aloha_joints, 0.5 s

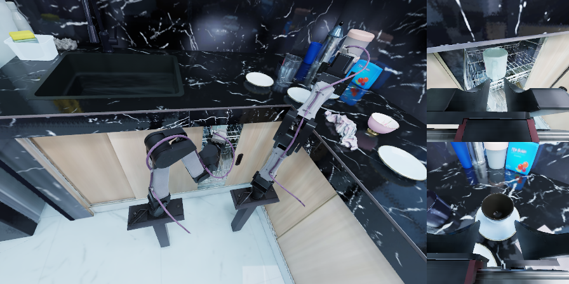R joints -52 90 108 -30 0 0, 287 -596 65, 60 -77 -22, -79 -62 0, 87. L joints -70 97 25 85 -46 11, 249 -79 -187, 91 -38 16, -39 -92 -1, 33. Camera -331 150 416, 65 -24 -72, -22 -97 11
[-1.222, 1.690, 0.439, 1.490, -0.806, 0.184, 0.38, -0.904, 1.574, 1.882, -0.528, -0.001, -0.001, 0.99]

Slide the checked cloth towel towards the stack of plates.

[-1.222, 1.690, 0.439, 1.490, -0.806, 0.184, 0.39, -0.982, 1.408, 1.824, -0.689, 0.077, 0.071, 0.32]
